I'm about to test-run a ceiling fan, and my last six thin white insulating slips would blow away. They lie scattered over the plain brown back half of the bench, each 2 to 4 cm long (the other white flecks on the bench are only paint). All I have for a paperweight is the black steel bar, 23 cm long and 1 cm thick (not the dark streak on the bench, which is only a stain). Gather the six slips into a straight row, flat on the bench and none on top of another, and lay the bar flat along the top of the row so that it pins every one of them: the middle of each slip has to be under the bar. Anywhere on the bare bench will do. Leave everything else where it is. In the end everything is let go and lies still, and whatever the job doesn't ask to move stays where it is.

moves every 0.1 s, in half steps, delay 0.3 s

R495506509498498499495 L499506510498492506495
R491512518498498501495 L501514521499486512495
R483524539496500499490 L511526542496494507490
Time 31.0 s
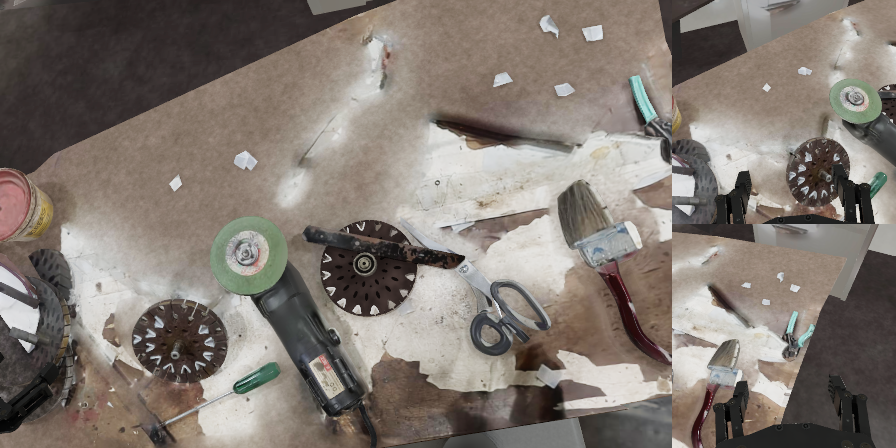C570 R587638292458558570585499552073e594631176 L374645256519560578598495480072e406632145

R477534556495500497490e539482533 L513538561491500502490e453498527
R464542571493498496490e547484550 L512548580489502501490e430494543
R459556576489500495492 L512560586487502501490
R455552583493500496495 L515560591487502501490
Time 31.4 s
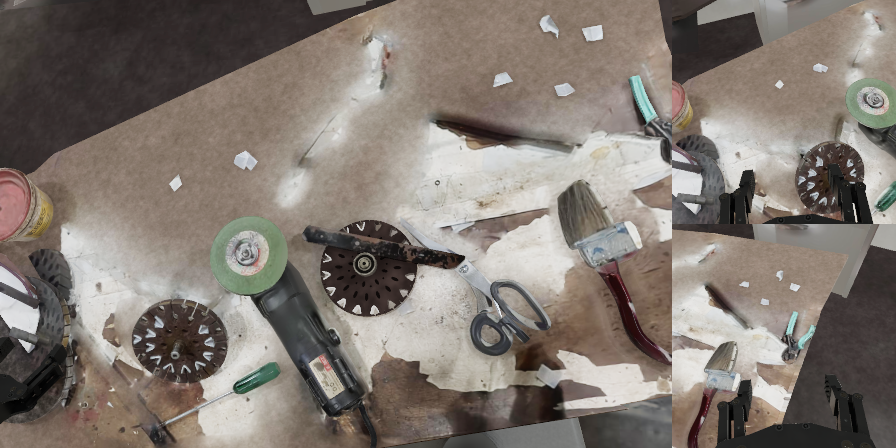C570 R584642299458559569585499552062e598631181 L374650264510564577599500487061e402634149

R452550585493498496500 L516560593487502501492
R457550584493500496500 L516558593485502500495
R457548584493500496500 L514558593485502500500e435490596
R456548586491500495500e524488602 L511560592483502502500e437480603
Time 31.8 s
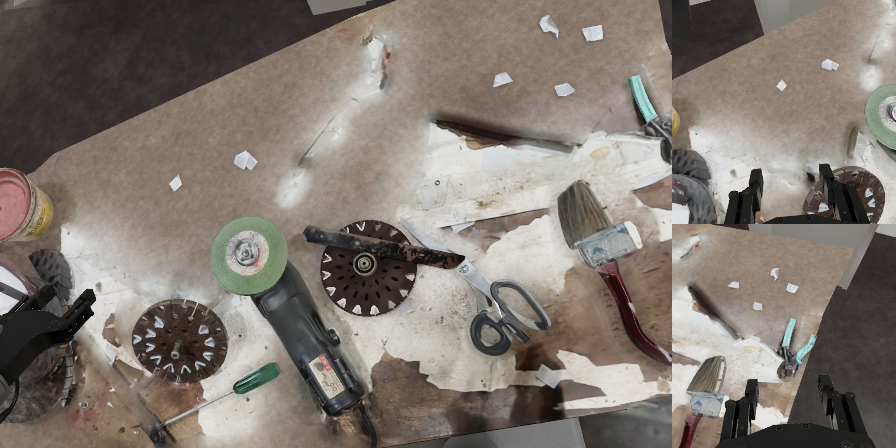C570 R576654316462566565586500551055e605631196 L376662282509571570599500488049e389634162

R456548586491500495500e520482605 L506568585478500504500
R461554583489502493500 L507570583474500505500
R461554583489504493500 L510568586472500505500e471482637
R461554583486506492500 L508566587470500504500e474460642
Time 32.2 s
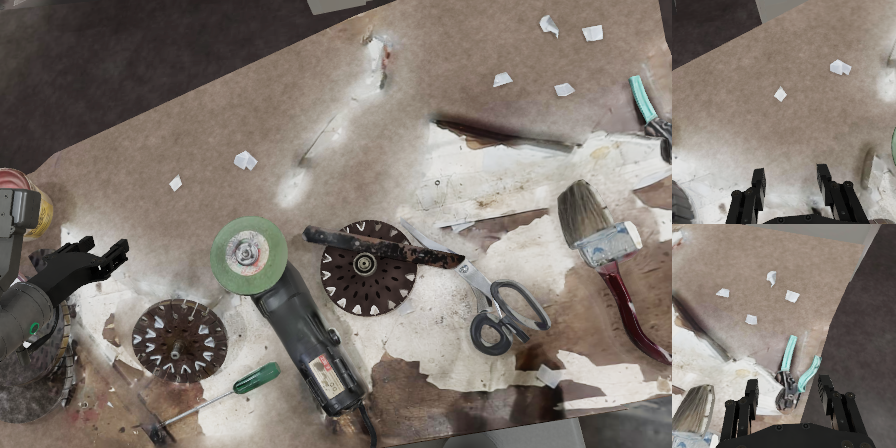C570 R568665333465571561586500550055e609632216 L378676299508580560599500488047e378633184

R461556583484508491500 L499570581467500506500
R459556582484510491500e443516613 L496562576471498507500
R457558582482510491500e435508611 L498554570476498506500
R460558580480510490500 L499534549482500504500
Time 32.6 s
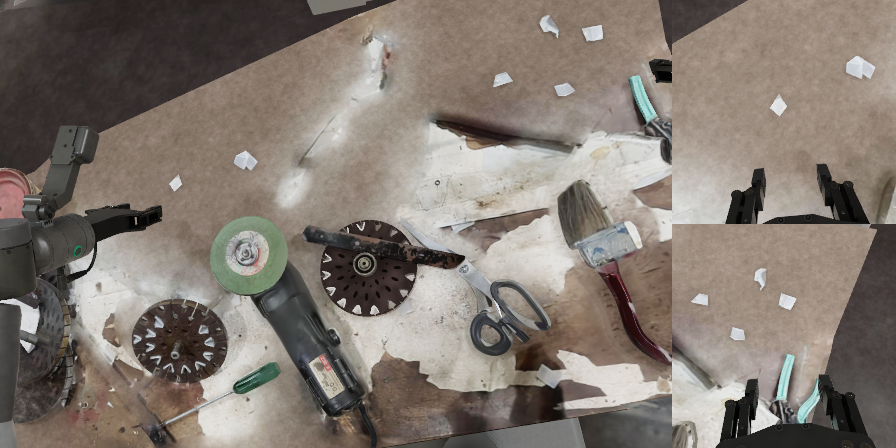C570 R562677346471579555589500546055e605633235 L381690313507590543599498488047e374630206

R460558580480510490500 L496520532489500503500
R466552572483510493500 L495506517
R468544564485510496500 L498500506
R480530544489506495500
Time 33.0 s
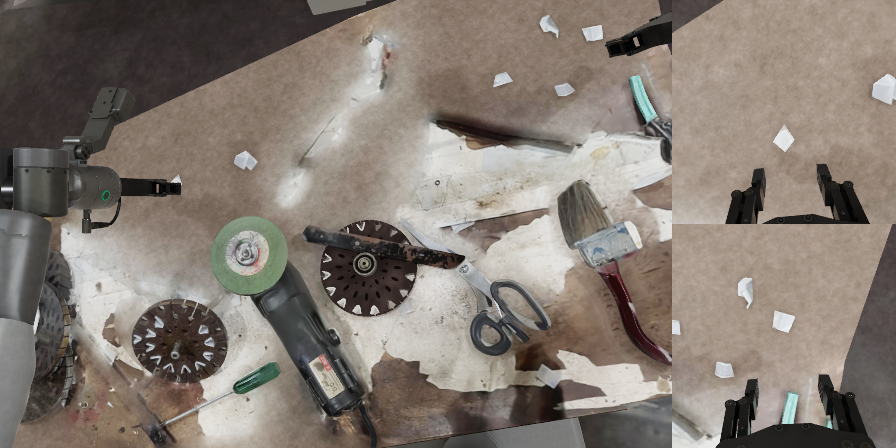C570 R554693364483589543592500538055e589635258 L381701325504596528599499489047e376625229

R483516531493504496500 Le491478502
R494506515 Le491478502
R495500505 L488498499
hold
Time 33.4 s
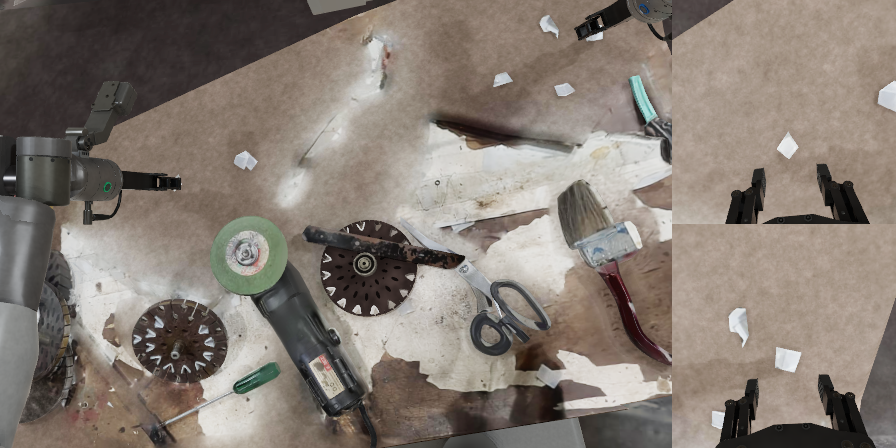C570 R550700372487592536594500534055e577632271 L381701326504596527599499489047e377624231

L502504499
L502502499
hold
hold
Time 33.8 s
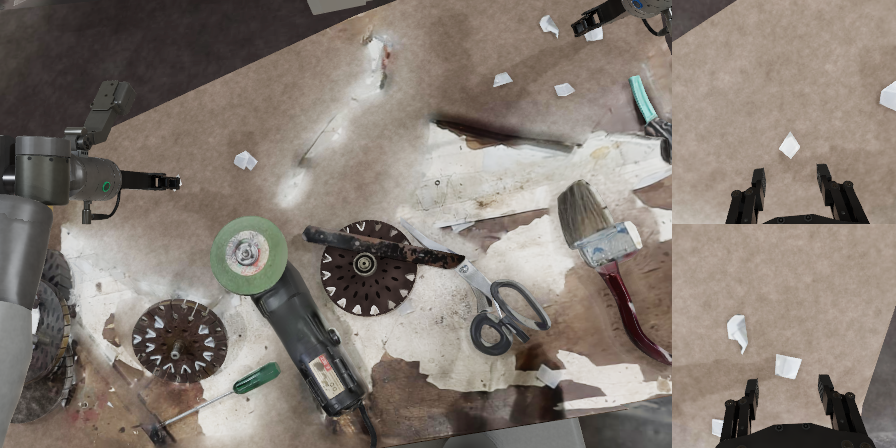C570 R550700373488593535594500533055e574631273 L380701325503596527599500489047e377622232

hold
hold
hold
R499510502499506502495 L501508504502500501495
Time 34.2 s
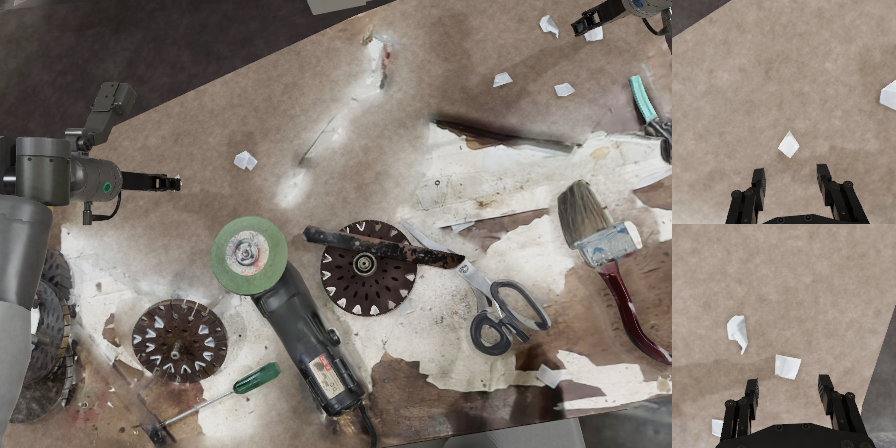C570 R550700373488593535594500533055e574631273 L380701325503596527599500489047e376622232

R499518504499514502495 L502514509501500502495
R495534503499524502490 L503528513499500502490
R491544502499530502490 L502538517498500499490
R488542497499520504490 L501534511498500499491e511494522
R490532497499510504493 L498526506500498500495e505492514
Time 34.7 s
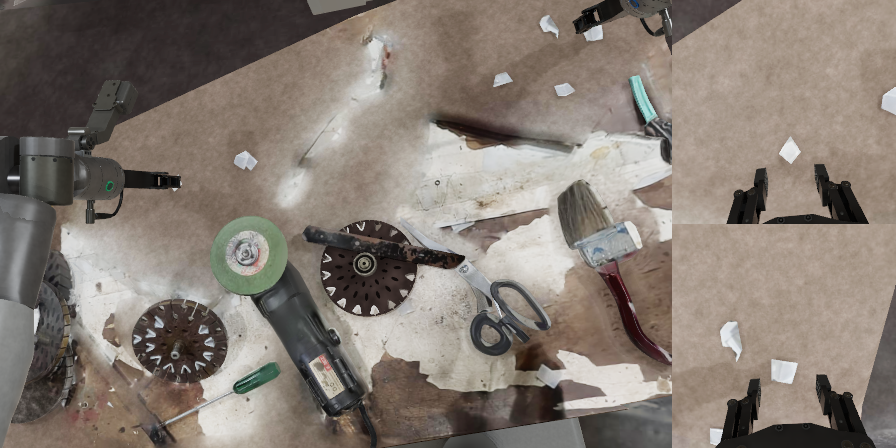C570 R551703375492592537597499524048e571633273 L381703327503596528599501489040e377622233

R501522498 L496518501
R499516498 L498514499
R501510498e507492504 L500512500
R499510498e509492505 L501510498
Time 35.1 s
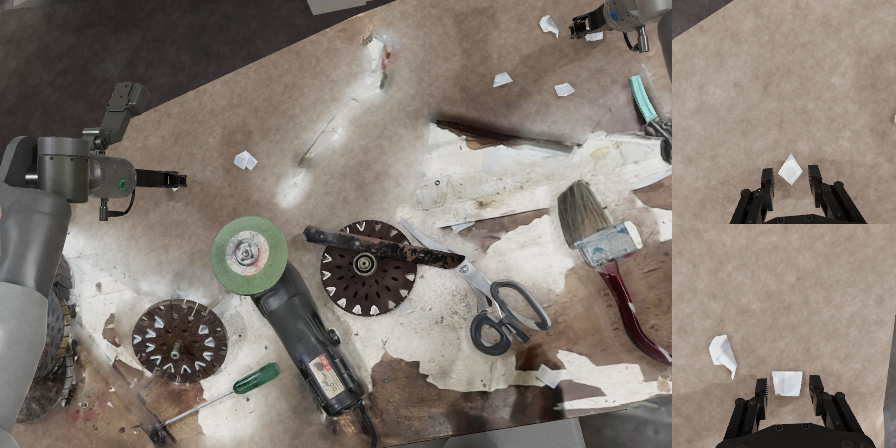C570 R549709375495593537599500514038e565637272 L381708329503596528599500489031e379622236

R505508497 L501508498
R505508495 L501506498e499492504
R505508495 L501504498e499492504
R505508495 L497502497
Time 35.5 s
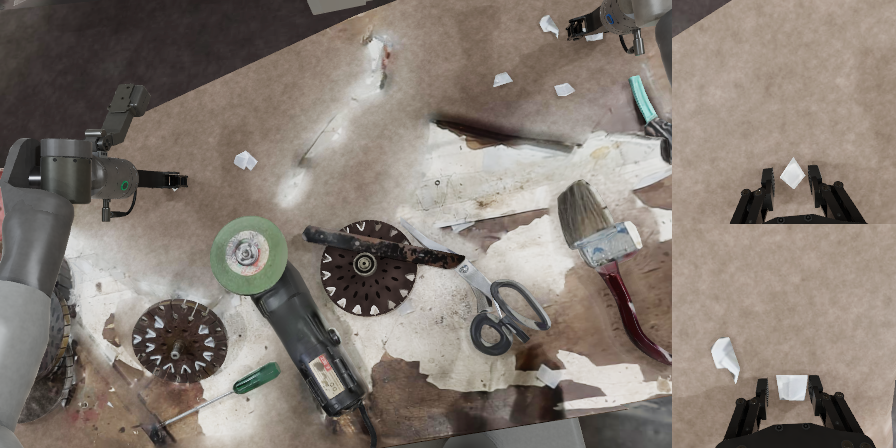C570 R548710376494592538599500514037e565636273 L381710329503596528599500489031e379622237

R505508495 L497502497
R505508495
R505508495
R503508495
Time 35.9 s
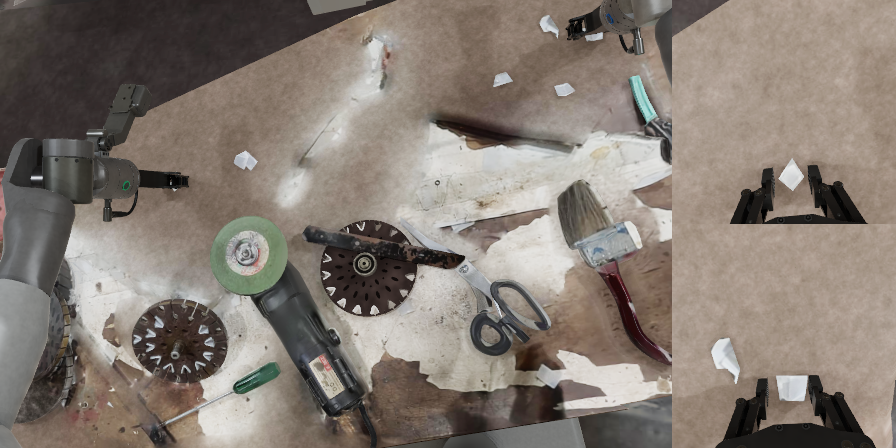C570 R548710376494592538599500514037e565636273 L381710329503596528599500489031e379621237

R503508495498502499495 L499504498
R505510495498502499495 L499506498
R505510495498500499490 L501508498
R504510493498500499490 L501508498
R504510493498500499490 L499508498
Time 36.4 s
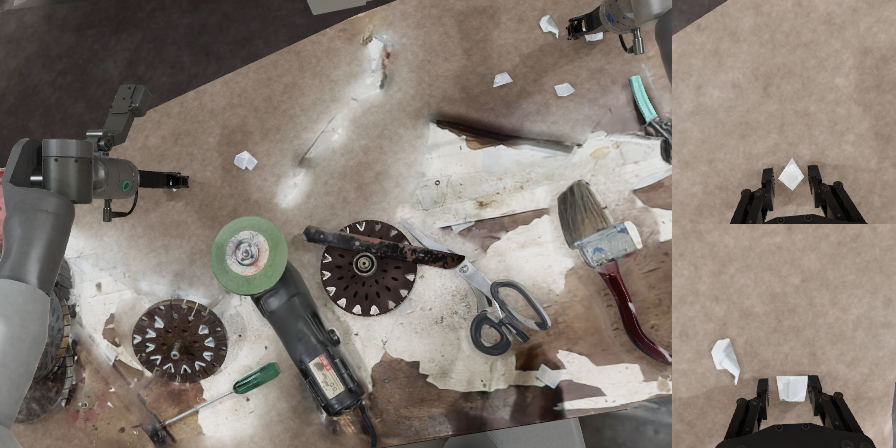C570 R548710376494592538599501513033e565636273 L381710329503596528599500489031e379621237

R503510495498500499490 L499508498e498488506
R503510495498500499490 L499508496e498486508
R504510493498500499495 L500508494
R504502493498500499495e513494499 L500508494
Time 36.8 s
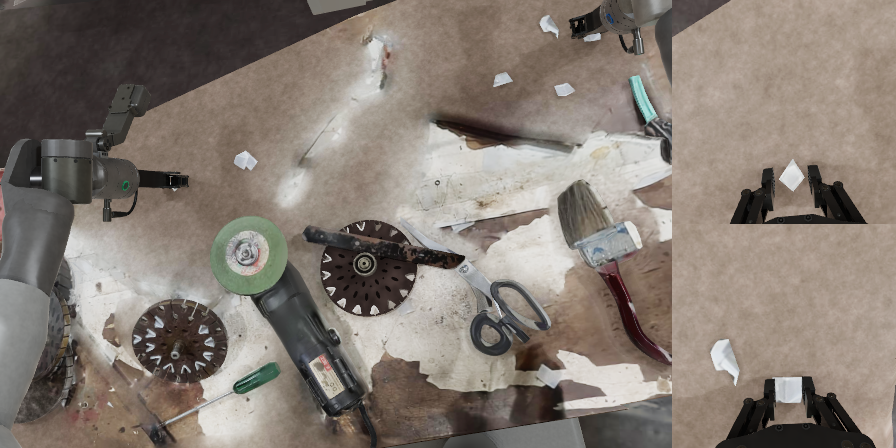C570 R548710376494592538599501514024e565636273 L381710330503596529599500490031e379621237

R504496493498500499495e516492500 L500508494
R505478495499500498505 L500508494
R502458501 L500508494
R496454507 L500508494
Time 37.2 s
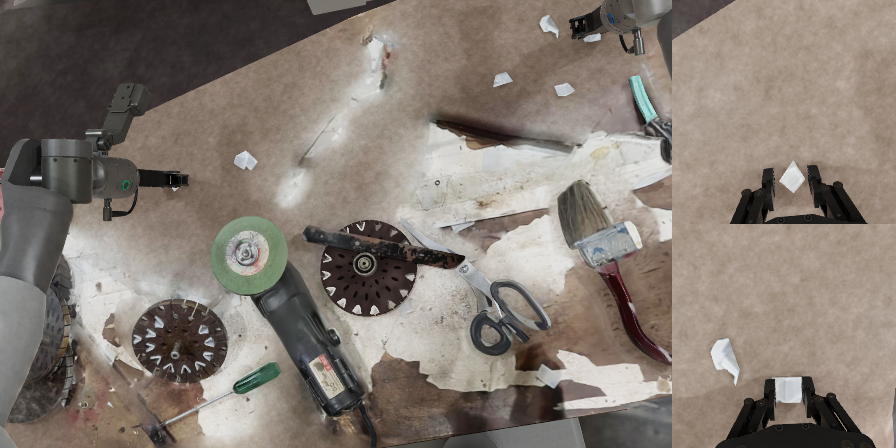C570 R548710375494592538599501513024e566635273 L381710330503596529599500490030e379619238

R497460505 L500508494e498488506
R499476504 L500508494e498488506
R497490505 L500508494
R498496501 L500508494
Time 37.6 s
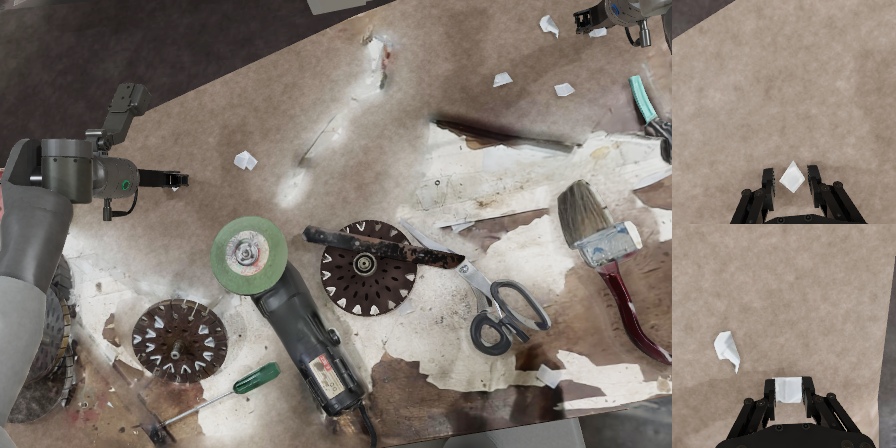C570 R549703374496593536599500513024e568635273 L381710330503596529599500490030e379619238

R498496501 L500508494
R497496503 L500508494
R497496503 L500508494
R497496503 L500508494
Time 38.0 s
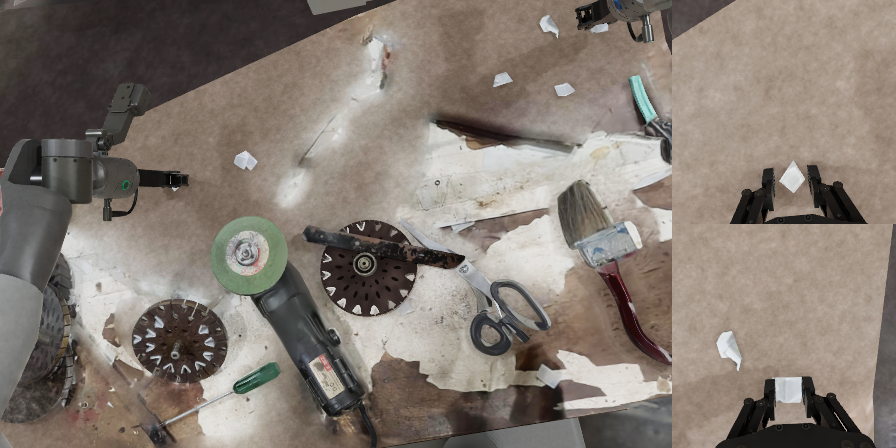C570 R549703375495593537599500513024e569635273 L381710330503596529599500490030e379617238

R497496503 L500508494
R499496502 L500508494
L500508494
L500508494
L500508494
L500508494
R487500494 L500502494
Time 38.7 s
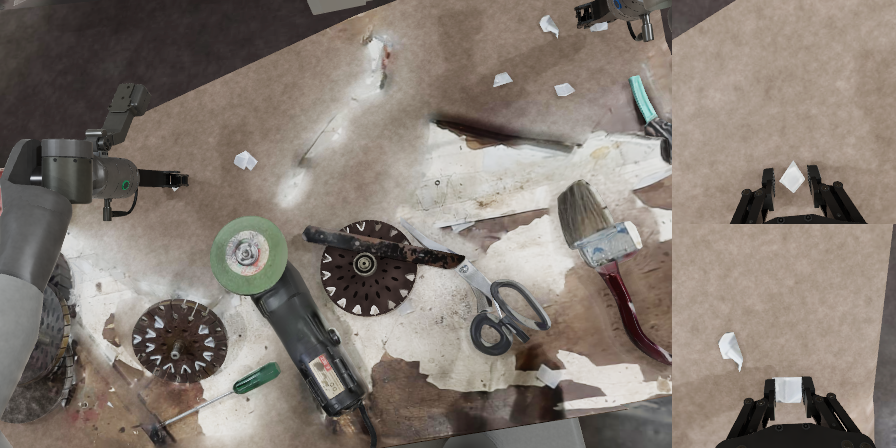C570 R549702375495593537599500513024e569635273 L381710330503596529599500490030e379617238

R475502491 L500498492
R450506478500496500500 L500504494498502501495
R424508467 L502510499500502500495
R401508461501494498500 L502508501500500500490
R388508455498494499500 L501508496498500501490
R382508454498494501500 L499508496498500501490
